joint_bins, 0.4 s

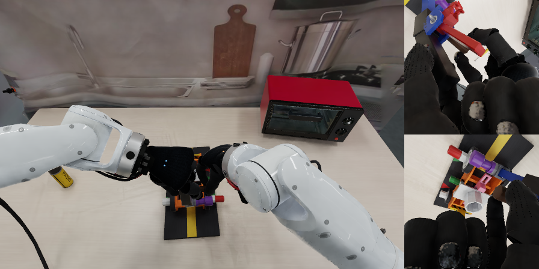R joints -67 -59 50 -126 -58 23 66, 365 -11 217, -33 52 -79, -93 -5 35, 11, tips 3 -143 189, 7 -164 182, -4 -127 90, 6 -125 86, 10 -127 69. L joints 7 -33 6 -115 63 -36 15, 331 32 254, 4 -1 -100, 8 -100 1, 18, tips -19 145 188, -17 165 179, -11 134 94, -1 132 79, 10 126 67. Camera 93 -15 699, 68 1 -73, 0 -100 -2

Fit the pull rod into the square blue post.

128 128 127 128 128 129 128 77 123 133 131 124 121 132 128 128 128 128 128 128 128 128 128 128 128 128 128 128 129 128 0 128 128 128 128 128 128 128 128 128 128 128 128 128 128 128
